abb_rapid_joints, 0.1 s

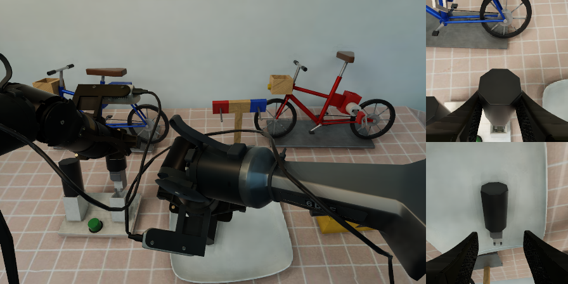R joints 59 117 -90 -20 60 -102, 281 40 91, 32 -3 -95, 17 98 3, 51. L joints -14 87 -59 8 33 -17, 377 217 154, 53 -1 -84, -5 -100 -2, 36. Camera 15 16 541, 70 1 -72, 0 -100 -2
T_ROB_R: MoveAbsJ [58.8,116.6,-89.8,-20.2,59.9,-101.8], vmax, fine, tool0;
T_ROB_R: g_MoveTo 51.4;
T_ROB_L: MoveAbsJ [-13.7,87.0,-58.9,7.6,33.1,-17.5], vmax, fine, tool0;
T_ROB_L: g_MoveTo 36.1;

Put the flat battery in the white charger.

T_ROB_R: g_MoveTo 52.1;
T_ROB_L: MoveAbsJ [-13.8,87.0,-57.0,8.5,31.9,-19.0], vmax, fine, tool0;
T_ROB_L: g_MoveTo 0.0;
